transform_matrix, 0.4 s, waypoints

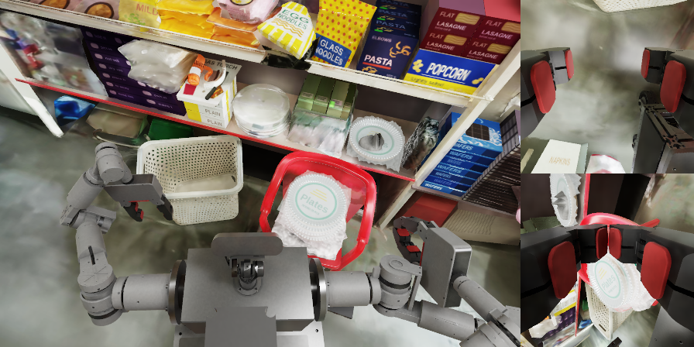R 202 -498 663, 75 4 -66, -66 0 -75, 11. L 376 399 392, -2 -7 -100, -4 -100 7, 106. Camera -191 -7 1616, 53 -3 -84, -2 -100 2
right matrix: 0.031 -0.656 0.754 0.202 -0.999 0.000 0.041 -0.498 -0.027 -0.755 -0.655 0.663; gripper: 0.011
left matrix: 0.999 -0.038 -0.019 0.376 -0.039 -0.997 -0.072 0.399 -0.016 0.072 -0.997 0.392; gripper: 0.106

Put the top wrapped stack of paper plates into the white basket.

right matrix: 0.026 -0.790 0.613 0.267 -0.986 0.082 0.148 -0.468 -0.167 -0.608 -0.776 0.652; gripper: 0.000
left matrix: 0.990 -0.079 -0.113 0.347 -0.111 -0.942 -0.316 0.288 -0.081 0.326 -0.942 0.413
